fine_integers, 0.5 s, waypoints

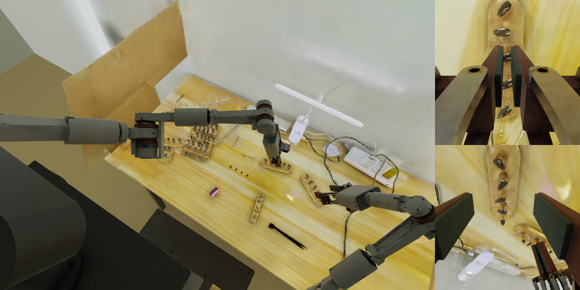R 522 -341 74, 28 37 -88, -81 59 -1, 54. L 564 -155 38, 9 -33 -94, -96 -26 0, 7. Camera 78 -165 853, 45 27 -85, 51 -86 0
52157,-34146,7407,-12184,23979,2963,5441,56400,-15527,3773,23110,-17633,4083,668

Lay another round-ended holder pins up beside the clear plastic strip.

52167,-34148,7408,-12191,23973,2958,5597,56419,-15499,3557,23114,-17637,4081,2848
